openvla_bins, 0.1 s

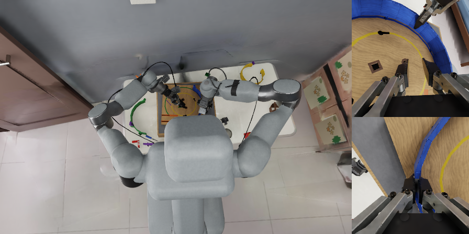R 178 -49 1277, 1 30 95, -94 -32 11, 7. L 54 -73 1260, 69 51 51, 9 65 -76, 24. Camera 1316, 0 -31 -95

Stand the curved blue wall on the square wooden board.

128 128 128 128 128 128 0 128 128 128 128 128 128 59
